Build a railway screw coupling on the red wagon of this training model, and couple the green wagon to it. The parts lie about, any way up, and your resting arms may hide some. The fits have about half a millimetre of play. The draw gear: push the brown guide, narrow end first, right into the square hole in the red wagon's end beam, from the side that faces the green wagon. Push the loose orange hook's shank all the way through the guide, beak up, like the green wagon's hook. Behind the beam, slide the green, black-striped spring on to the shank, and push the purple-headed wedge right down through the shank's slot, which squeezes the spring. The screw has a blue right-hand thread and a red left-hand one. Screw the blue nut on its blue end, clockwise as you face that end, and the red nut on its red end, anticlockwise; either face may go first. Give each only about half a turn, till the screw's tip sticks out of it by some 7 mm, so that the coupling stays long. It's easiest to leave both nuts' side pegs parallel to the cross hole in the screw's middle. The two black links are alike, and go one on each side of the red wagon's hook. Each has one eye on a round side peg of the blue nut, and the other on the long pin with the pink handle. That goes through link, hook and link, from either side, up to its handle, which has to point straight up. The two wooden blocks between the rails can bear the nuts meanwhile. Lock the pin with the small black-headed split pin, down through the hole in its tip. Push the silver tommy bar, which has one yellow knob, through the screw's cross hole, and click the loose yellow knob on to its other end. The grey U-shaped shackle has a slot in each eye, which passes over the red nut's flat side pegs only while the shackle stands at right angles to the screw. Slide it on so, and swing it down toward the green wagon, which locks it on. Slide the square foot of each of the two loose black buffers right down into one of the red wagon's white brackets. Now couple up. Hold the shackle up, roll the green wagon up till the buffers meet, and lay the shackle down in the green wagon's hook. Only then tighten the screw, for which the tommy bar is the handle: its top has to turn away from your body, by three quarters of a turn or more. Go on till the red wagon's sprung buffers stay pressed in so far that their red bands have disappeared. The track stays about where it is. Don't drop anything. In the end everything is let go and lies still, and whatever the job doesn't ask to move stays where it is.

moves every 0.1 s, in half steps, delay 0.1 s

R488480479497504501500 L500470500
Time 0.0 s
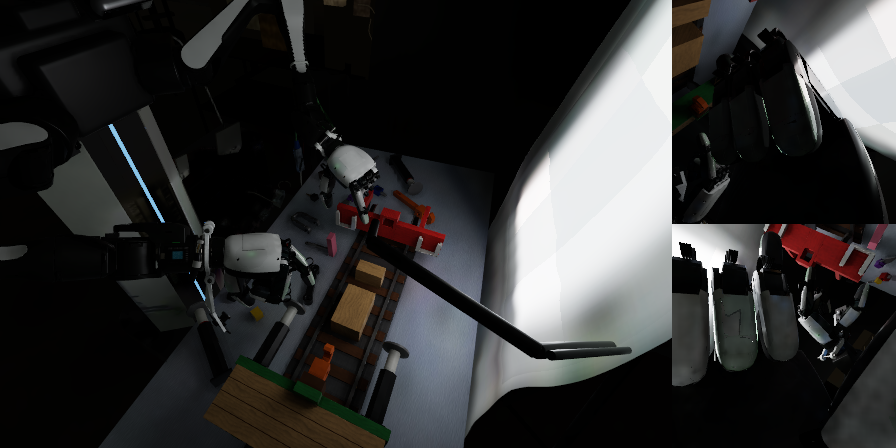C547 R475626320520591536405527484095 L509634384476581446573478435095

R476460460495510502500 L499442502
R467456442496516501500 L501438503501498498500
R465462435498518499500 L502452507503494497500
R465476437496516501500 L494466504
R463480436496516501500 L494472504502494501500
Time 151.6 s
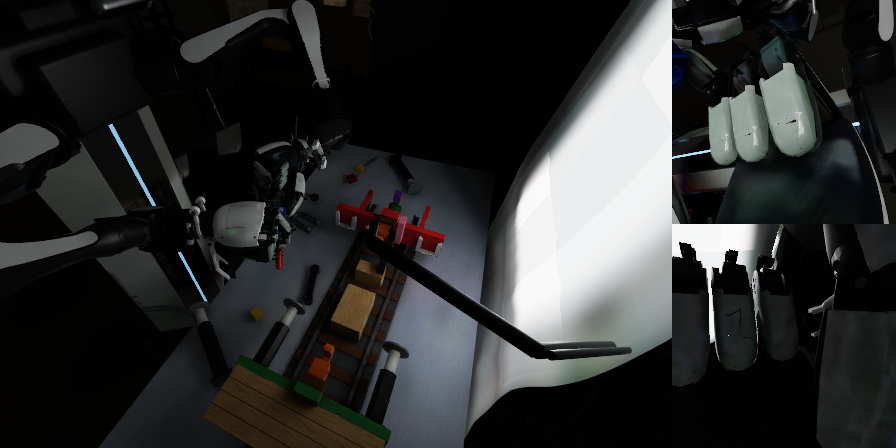C547 R471626351546559566413544522020 L472618366493577437404477483022

hold
L499498497499496508490
L499500496500490517490
L497502497500488523490
L494504500500486523490
L497506501500486523490
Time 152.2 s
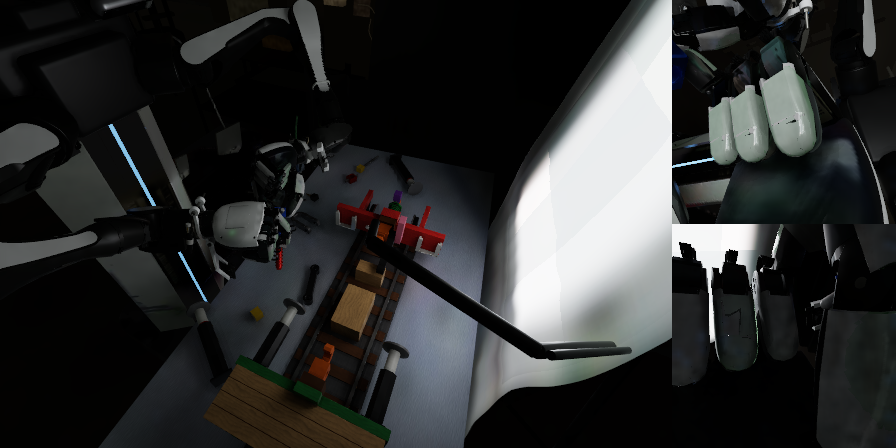C547 R471626351547559565413544522020 L472618365489576436409467477022

L502508501501486522490
L500504500500488523490
L498502499500488523490
L496500499500486523490
L495500496500486523490
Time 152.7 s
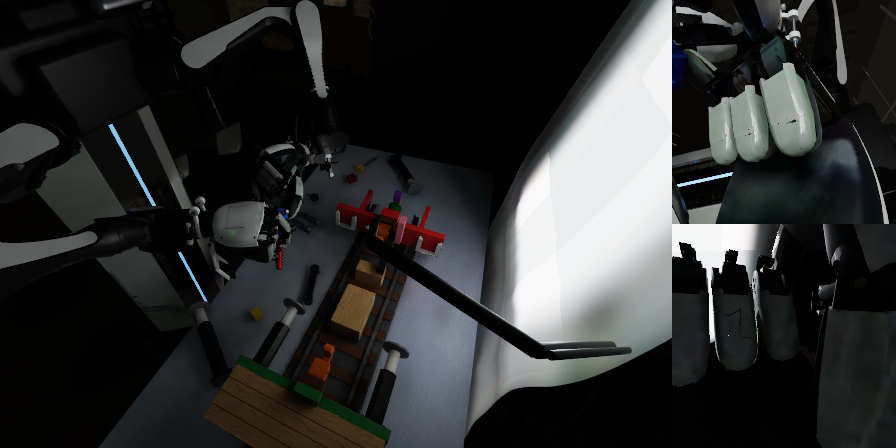C547 R471626351547559565413544522020 L472618365481573434422448465022

L494502498498486523490
L494504500498486523490
L496504501500486523490
L497504501500488523490
L498502499500488523490
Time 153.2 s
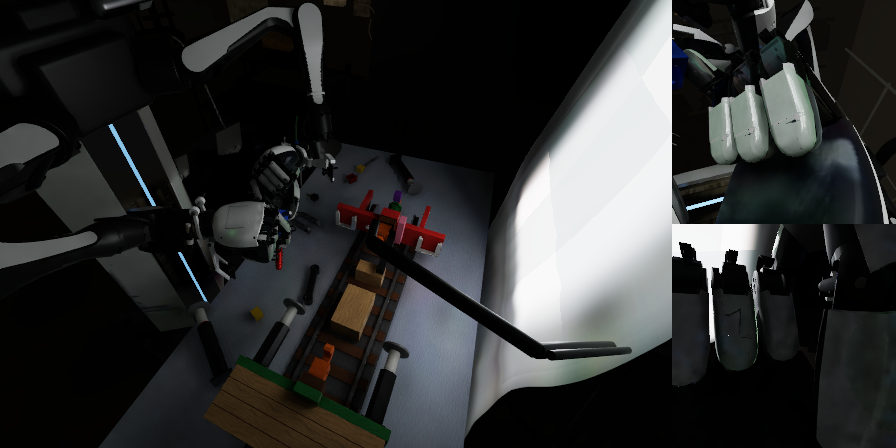C547 R471626351547559565413544522020 L472619364476568431438434457022

L499502497500486523490
L499502496499490515490
L499504496499494508490
L500504494
L502504494
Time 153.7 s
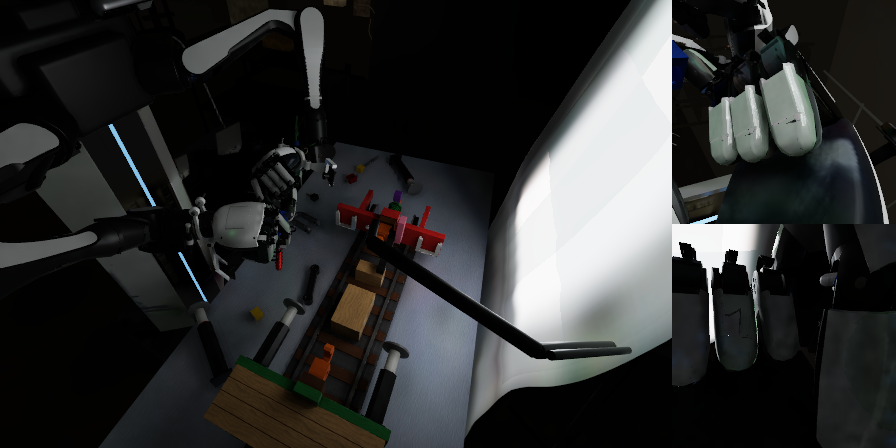C547 R471626350547560565413544522020 L472619364473565429449428454022

L501504496
hold
hold
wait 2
R503498499499494510490 L500502494501502503490
R503498497497488520490 L501504490502504505490
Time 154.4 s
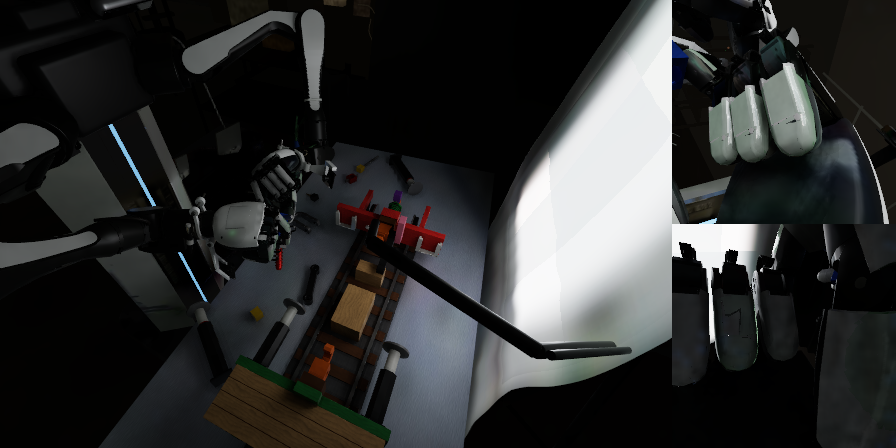C547 R471627351544561566411541521020 L472620363472565430450428453022

R504492495498482525490 L503500491501510492490
R506488496500482523490 L505494493499514478490
R506488496500482523490 L506492496497518472490
R507486498500482523490 L506494496498518470490
R508486501501484522490 L508492496498518470490
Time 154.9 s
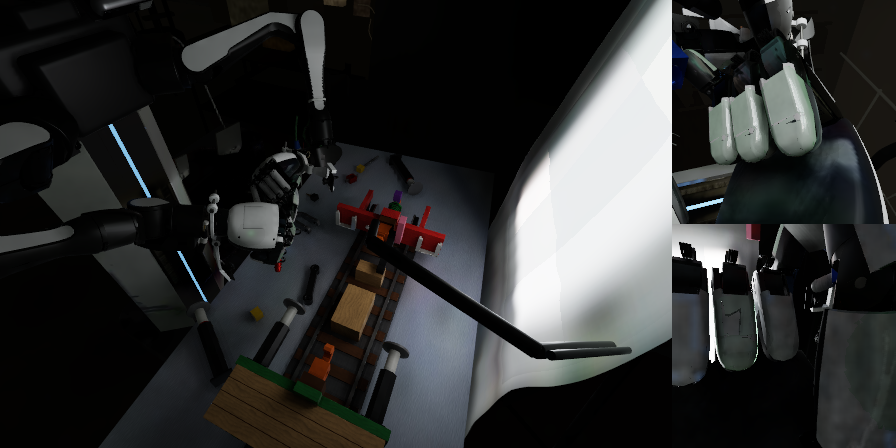C547 R470627350518570570402518508020 L471622362473571435433438460022

R509486503504484518490 L510492497498518468490
R508488507506484519490 L506496500497520465490
R507490509505484516490 L506498500498520463490
R507490511506486515490 L506498500498522463490
R505492510505488516490 L506498500498522463490
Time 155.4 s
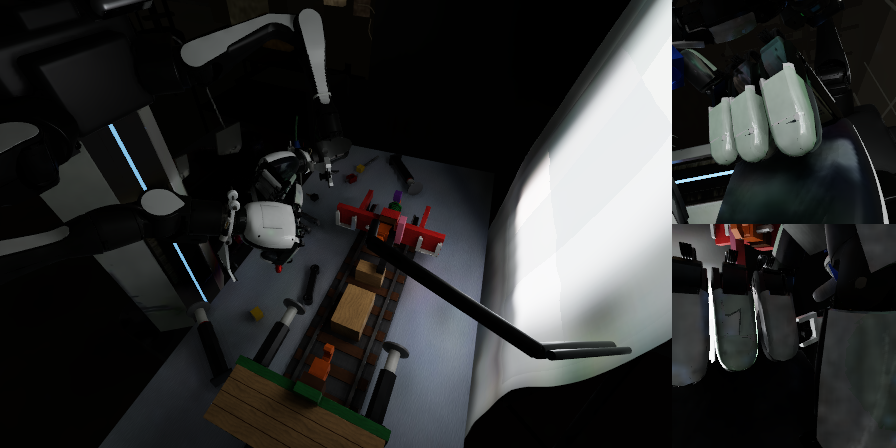C547 R471627349499572570400502497020 L471620361481576437416455471022

R505492510505490516490 L504500499498522463490
R507494509507490517490 L503502499498522463490
R505496510505488521490 L500502500499524461490
R504496512505488523490 L498500499499524461490
R508494507503488522490 L504496495498518468490
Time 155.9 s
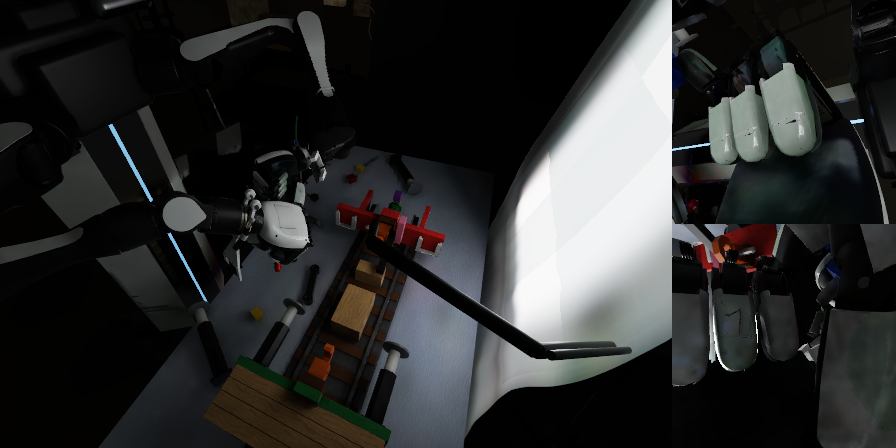C547 R471627350477569569403484484021 L471621361492580440401485493022

R509494505502486524490 L503496497498518468490
R509496505504484527490 L504498495498520468490
R509496505503484528490 L504498495498520468490
R508496507501486528490 L506498496499520466490
R506498508501484528490 L503500499499520466490
